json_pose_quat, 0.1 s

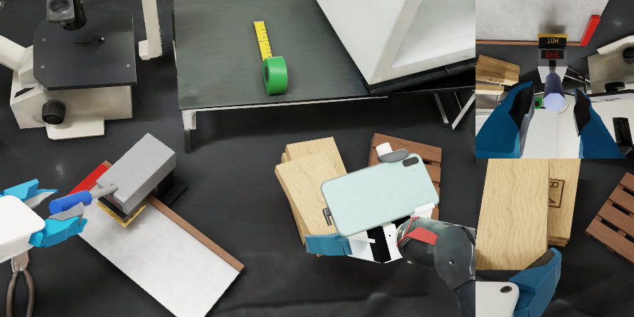R 298 -251 151, 53 12 -84, 22 -97 0, 97. L 376 166 205, 54 -52 -66, 69 72 1, 40. Camera 3 5 918, 50 -12 -85, -15 -99 6
{"right": {"position": [0.298, -0.251, 0.151], "rotation": [0.030, -0.953, -0.108, -0.283], "gripper": 0.097}, "left": {"position": [0.376, 0.166, 0.205], "rotation": [0.382, 0.343, 0.845, -0.151], "gripper": 0.040}}

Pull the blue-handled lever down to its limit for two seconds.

{"right": {"position": [0.288, -0.183, 0.151], "rotation": [0.066, -0.928, -0.217, -0.297], "gripper": 0.075}, "left": {"position": [0.376, 0.166, 0.206], "rotation": [0.382, 0.342, 0.845, -0.151], "gripper": 0.042}}
